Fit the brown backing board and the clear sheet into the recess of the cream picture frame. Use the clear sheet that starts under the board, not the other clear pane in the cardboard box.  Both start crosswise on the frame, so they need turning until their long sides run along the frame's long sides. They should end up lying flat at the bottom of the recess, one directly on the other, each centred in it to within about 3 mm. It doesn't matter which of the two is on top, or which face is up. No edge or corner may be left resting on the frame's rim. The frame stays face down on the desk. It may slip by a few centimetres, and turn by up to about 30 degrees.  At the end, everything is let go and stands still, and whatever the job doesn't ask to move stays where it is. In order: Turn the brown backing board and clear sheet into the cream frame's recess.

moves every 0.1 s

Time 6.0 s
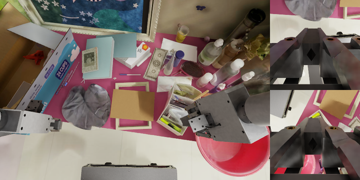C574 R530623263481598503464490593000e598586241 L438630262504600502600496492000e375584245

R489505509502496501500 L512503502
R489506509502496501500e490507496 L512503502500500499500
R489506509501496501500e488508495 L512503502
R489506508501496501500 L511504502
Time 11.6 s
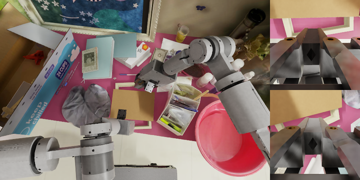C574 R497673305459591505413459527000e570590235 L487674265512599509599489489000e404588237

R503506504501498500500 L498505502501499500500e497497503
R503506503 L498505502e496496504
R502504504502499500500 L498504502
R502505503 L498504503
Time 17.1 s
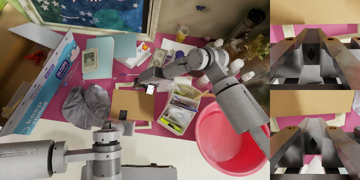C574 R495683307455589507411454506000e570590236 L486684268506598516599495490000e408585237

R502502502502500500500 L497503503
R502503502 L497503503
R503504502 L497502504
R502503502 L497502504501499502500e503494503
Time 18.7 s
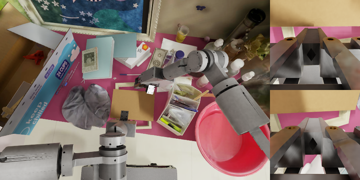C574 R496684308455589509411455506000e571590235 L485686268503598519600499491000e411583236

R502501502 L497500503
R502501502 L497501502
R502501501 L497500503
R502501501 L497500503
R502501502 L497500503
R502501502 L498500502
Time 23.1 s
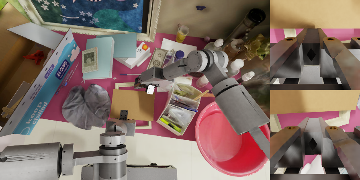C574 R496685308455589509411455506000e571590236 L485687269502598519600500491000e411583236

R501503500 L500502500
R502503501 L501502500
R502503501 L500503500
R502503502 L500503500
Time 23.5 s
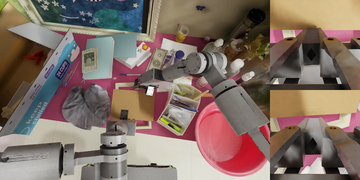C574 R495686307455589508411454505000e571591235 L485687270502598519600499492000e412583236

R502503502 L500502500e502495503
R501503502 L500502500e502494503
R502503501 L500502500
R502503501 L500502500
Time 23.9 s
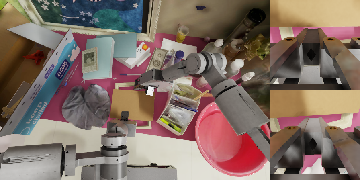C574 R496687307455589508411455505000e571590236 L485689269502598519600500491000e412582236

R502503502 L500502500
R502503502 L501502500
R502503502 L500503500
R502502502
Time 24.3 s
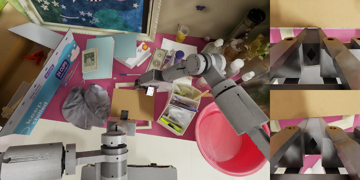C574 R496688307455589509411454505000e572590236 L485689269502598519600499491000e413582236

R502502501 L500501500
R500500500 L500500500
hold
L500500499
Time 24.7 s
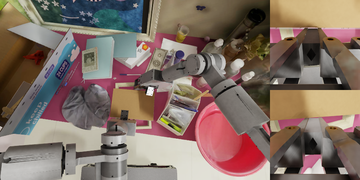C574 R496688307455589509411455505000e572590236 L485689270502598519600499491000e413582236

R502501501 L500499499
R502501501
hold
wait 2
R501500501 L500499499
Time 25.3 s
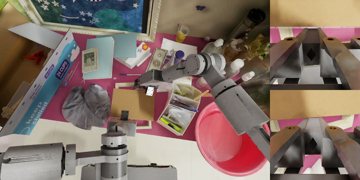C574 R495688307455589509411455505000e572590237 L486689269503598519600499491000e413582236

R501501502 L501499498
R500501502 L501500498
L501500498
R500500502 L501499498
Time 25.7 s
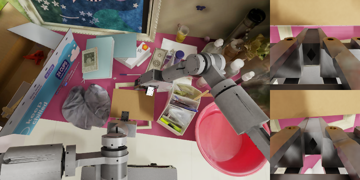C574 R496688308455589509411455505000e571589237 L486689268503598519600499491000e413582236

L500501499
R500501501
R500502500 L500502500e502496502
L500503500e503495502
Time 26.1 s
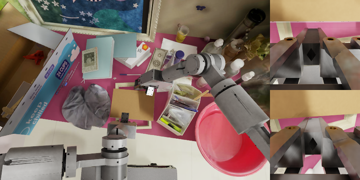C574 R496689308455589509411455505000e571589237 L485690267502598519600500491000e413582236

R501501501 L500503500
R500501501 L500502500
R500502500 L500502500
L500502500
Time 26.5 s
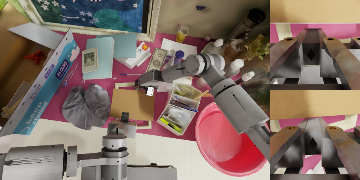C574 R496689308455589509411455505000e571589237 L485690268502598519600499491000e413582237

L500502500
hold
hold
hold
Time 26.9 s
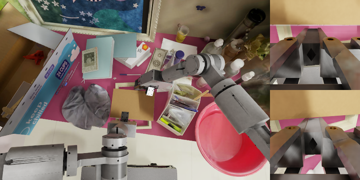C574 R496689308455589509411455505000e571589238 L485691268502598519600499491000e413582236

hold
hold
R496501501499502500500 L505500501
R492501501498504500500 L510500501
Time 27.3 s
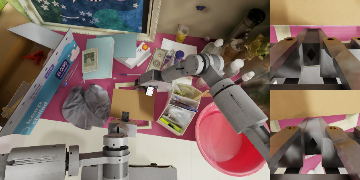C574 R495690308456589509411455507000e569588237 L486691268502598519600500492000e415582236

R490500499498505501500 L512500500
R490499499498505501500 L512500501
R494500497e493499498 L509500503
R496500496e502502499 L505500503
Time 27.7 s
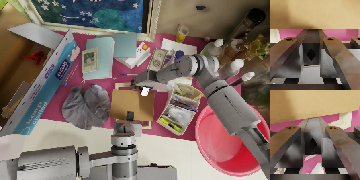C574 R491689307455589509412454512000e566588237 L490692269502598519600500492000e420581233

R499500495 L502500505
R501501494 L501500506
R501501496 L501499504
R501500499 L500498501e502493504
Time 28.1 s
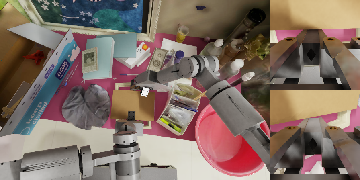C574 R491688307455589511412454512000e570589237 L491692269502598518600499491000e421581232

R500497499 L500496501e501491506
R500494499 L500493502
R500490499 L500489502
R501487499 L500486502
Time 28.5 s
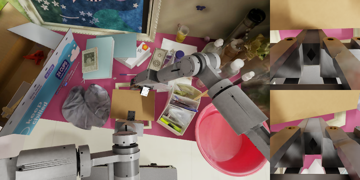C574 R491685307455589510412454513000e573589237 L491688268502598518600500491000e420578235

R502488499499504500500 L497487502501503500500
R504490500499507500500 L494489503501507500500
R503495500500508500500 L489493504500510500500
R502499499500510500500 L486497504500510500500
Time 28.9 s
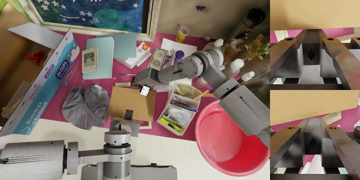C574 R492682307456589515414454523000e579590238 L488685269504598518598500480000e414576240

R500500499499510500500 L485498504500510500500
R500500499499510500500e502508494 L486498504499511501500
R500499498499510500500e501509492 L486498505498510501500
R500500497498510500500 L487498504498510500500
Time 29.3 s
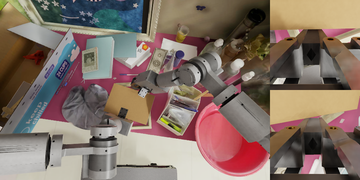C574 R493682307460589520419455537000e581594236 L482684270506599515594500465000e407575244

R503499498497512501500 L487498505498513501500
R506499497497515501500 L488497506497515501500
R509500496498516501500 L491498506497515501500
R510500495499515502500e511515488 L491499507498515502500
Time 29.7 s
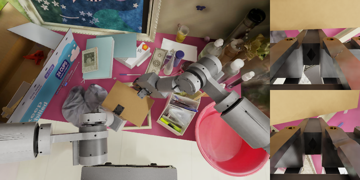C574 R496681306463589526430455556000e585597234 L477684272506599509583500444000e403573246

R509501495499515503500e512518484 L492499507499515503500
R509502494499515504500 L492498508500515504500
R508501494500515505500 L493499508500515505500
R508501493501515505500 L494499509501515505500
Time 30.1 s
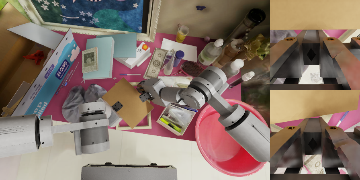C574 R500682304465587534448451571000e590603227 L473684276501600508568505427000e404571247

R508501493503515505500 L495499508502515505500
R507500492504515505500 L495499509503516505500
R508500492504514504500 L497499509504515503500
R508500493504513503500 L499499509505514502500
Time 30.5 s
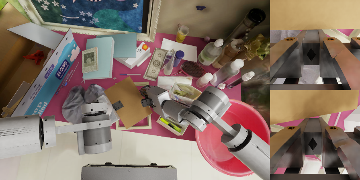C574 R503682301468583547469444577000e595610220 L471684280498599513549513414000e406570246

R506501494503509501500 L500500507504510502500
R505500495503508501500 L501500506503508501500
R506500495503509501500 L502500506502509501500
R506500494503508501500 L502500506502509501500
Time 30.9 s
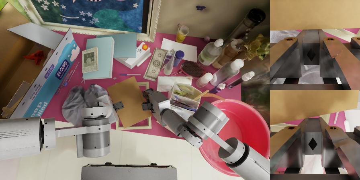C574 R506682299474580554480441578000e594614214 L471684282498598518537517409000e406569247

R504500496502506501500 L503499504502506500500
R503500496501506501500 L503499504502506500500
R503500496501506501500 L502500505502507501500
R503500496502506500500 L502500505502506500500
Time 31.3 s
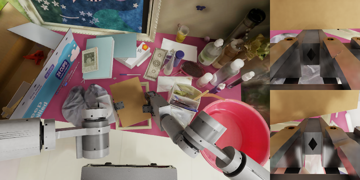C574 R508682298479578558488439578000e593616210 L472684284499598520528520406000e406569247

R503500496502505500500 L503499504502506500500
R502499496501504501500 L502500504502506500500
R502500497501504501500 L502500503501504500500
R501500498501504500500 L502499503501504500500
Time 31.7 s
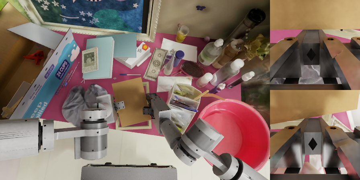C574 R509682296482577561494437578000e592618207 L472684286500597523521522405000e405569247

R501500497501504500500 L502500503501504500500
R501499497501504501500 L502500503500504500500
R501500498500504501500 L501499503500504500500
R500500498500503500500 L501499502501503500500
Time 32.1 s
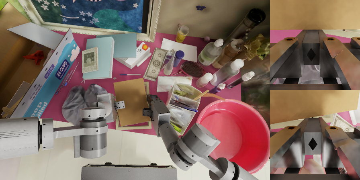C574 R510682295486577563499437577000e590619205 L472683287501597523516523404000e405569247

R500500498501503500500 L502500502501503500500
R501500498501503500500 L502500502500504500500
R501499497500503500500 L502500502500504500500e496504500
R500499498500503500500 L501500502501503499500e496504500
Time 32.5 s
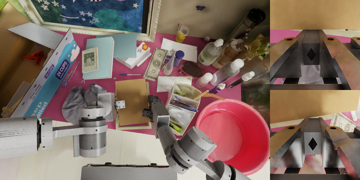C574 R511682294489576564502436577000e588620204 L473683288502597524510524403000e404569247

R500500498501503500500 L501500502501503499500
R499500498500503501500 L501500503500504500500
R499500498500503501500 L501500502500503500500
R500500497500503500500 L501500502500503500500
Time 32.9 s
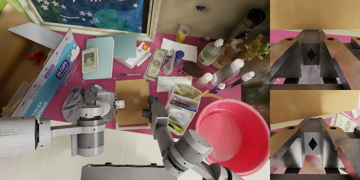C574 R511682293492576565506436576000e586620202 L473684289503597524506524403000e403569248

R500499498500503500500 L501499502500503500500
hold
hold
hold
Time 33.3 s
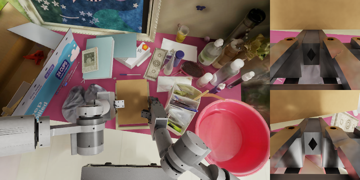C574 R511682293493576565508436576000e584620202 L473683289504597524504524403000e403569248

hold
R497502500 L500501501
R494504499500501500500 L499502502500502500500
R495505499 L500503500
R497506499 L500503499
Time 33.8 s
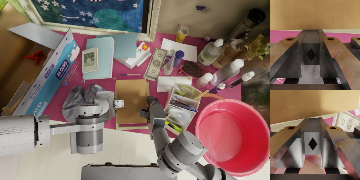C574 R511684293494576565509436576000e583620202 L472684290504597524503524403000e403569248

R498504499 L501502499
R499503499 L502502499
R499504498 L502502498
R499503498 L501501498
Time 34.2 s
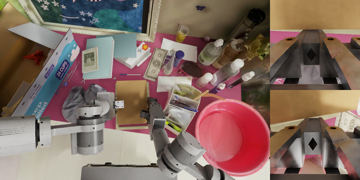C574 R511685292494576565509436576000e583620201 L472685289504597524503524403000e403570248

R500501498 L502501498
R502500498 L504500497
R502500498 L504500497
R500499498 L503501498
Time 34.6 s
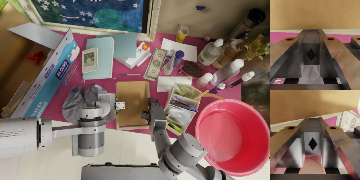C574 R512686292494576565509436576000e584621200 L473685288504597524503524403000e403570247

R500499498 L502502498
R500500497 L502502497
L502502498
R499500499 L501501499
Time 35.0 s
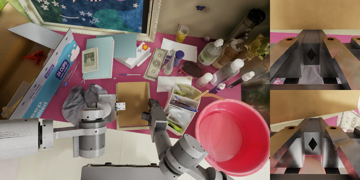C574 R512686291494576565509436576000e584621200 L474686288504597524503524403000e404570247

R499500498 L501501498
R498499498 L501502497
R498499498 L501502498
R498499498 L501502498
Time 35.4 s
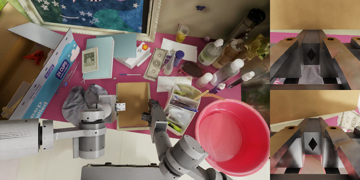C574 R512686290495576565509436576000e584621199 L474686287504597524502524403000e404571247

R499500498 L501501498
R498500498 L501501498
R498500497 L501501497
R498499497 L501501497
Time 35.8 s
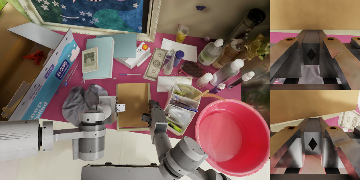C574 R512686289495576565509436576000e584621199 L474686286504597524502524403000e404571247

R498499498 L501501497
R498500498 L500501497
R498500498
R498499499
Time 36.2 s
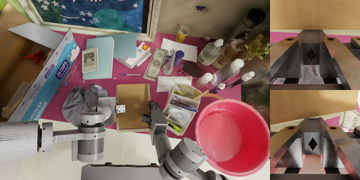C574 R512686289495576565509436576000e584622199 L474687285504597524503524403000e403571247

R498499500
R498499500
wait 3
R498500500
R498499500
R498498500 L501497500
R498496500 L501496500
R500497500501500500500 L502496500501500499500
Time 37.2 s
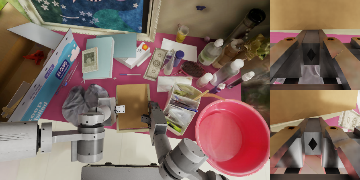C574 R512685289495576565509436576000e584622198 L473686285504597524503524403000e403571247

R501499500502500500500 L504497500502500500500
R502500500503500501500 L504498500502500500500
R502500500 L504499500502500500500
R501500499502500500500 L503500500502501500500
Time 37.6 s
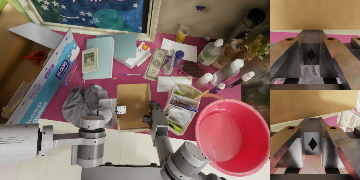C574 R513685289495574567510433574000e586622197 L474686285504596527503527404000e403571247

R499499499 L502502499502501500500
R498499498502499500500 L501503498
R498499499 L500502499
R499500498 L501501498
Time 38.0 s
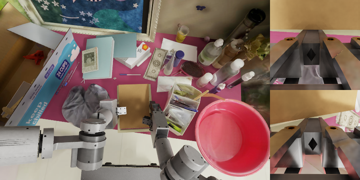C574 R513685288495572569509432573000e586623196 L475686285504596529503529404000e404571247

R498500498 L501501498
R498500498 L501501498
R498499498 L501501498
R498499498 L501502498
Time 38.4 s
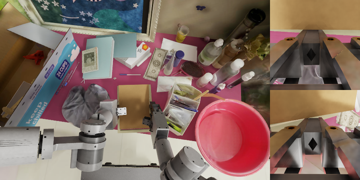C574 R513685287495572569509432573000e586623196 L475686285504596529503529404000e403571247

R498499498 L500501498
R498500498 L500501497
R498500497 L501500497
R498499497 L501500497
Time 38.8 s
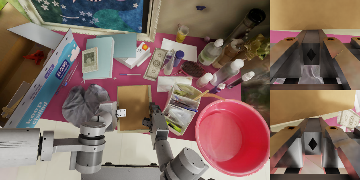C574 R513685287495572569509432573000e586623195 L474687283504596528503528404000e403572247

R498499498 L501500498
R498500498 L501500498
hold
hold
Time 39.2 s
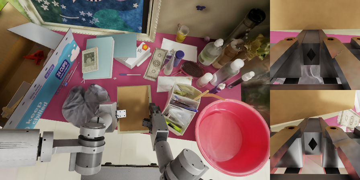C574 R513685286495572569509432573000e586623195 L474687282504596528503528404000e403572247

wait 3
R499499500498500501500 L501500500499500500500
R499498500496500501500 L501500500497500499500
R499498500 L502500500
R500499501 L503500500
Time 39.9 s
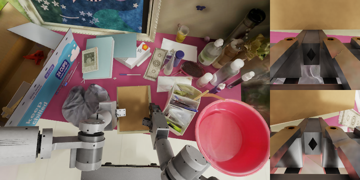C574 R513684286494575566509434575000e586623196 L474687282504596526504526403000e403572247

R501500500 L503500499
R501500499 L503500499
L502500499
R499499498 L502500498
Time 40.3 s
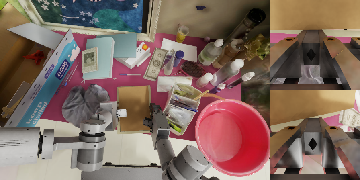C574 R513684286494575566509434575000e587623196 L475687282504596526504526403000e403572247

R499499497 L502500498
hold
hold
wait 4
R500500500 L499499499
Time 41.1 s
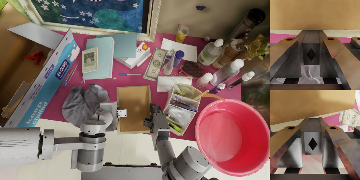C574 R513684285494575566509434575000e587623195 L475687282504596526504526403000e403572247

R501500500 L498500498
R501500499 L498500498
R502500499 L497500499
R502500499 L497500500
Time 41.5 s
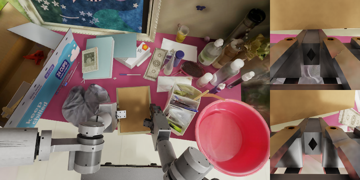C574 R513684285493574566510434575000e588623195 L475687281505596526503526403000e402572247

R503500500 L497500500
R503500500 L497500499
R503500500 L497500500
R502499500 L498498500
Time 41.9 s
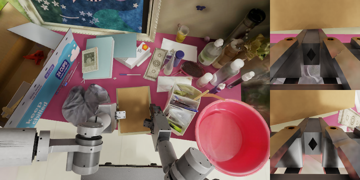C574 R513683285492574567510434575000e588623195 L474687280505596526502526403000e401571248

R502497500 L497497500
R502489500 L498490500
R502483500 L499483501
R501480500 L499479501
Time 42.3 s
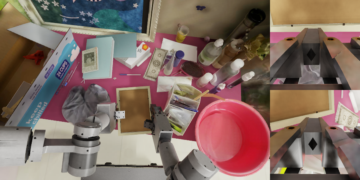C574 R513679284492575566509434575000e589623196 L474682280506596526502526403000e400569249

R501479500 L499478501
R500488501 L499487501
R500497500 L499497501
hold
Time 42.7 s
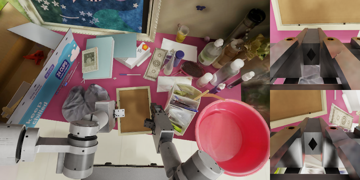C574 R513674284492574566510434575000e588622197 L474677281506596526502526404000e399566251

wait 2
R501491500500500499540 L499490500500500501540
R501483500500500499540 L499481500500500501540
R500472500500500500540 L498470498500500500540
R500465498500500500540 L496463497500500500540
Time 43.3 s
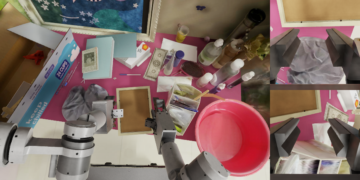C574 R514666284493575566509434575046e587622199 L473668279505597526502526403043e397561252

R499462495500500501534 L492461495500500500536
R500463492500500500523 L489462492500500500526
R500472490500500500509 L487472491500500500512e482492505
R500479490 L487482490e484498503
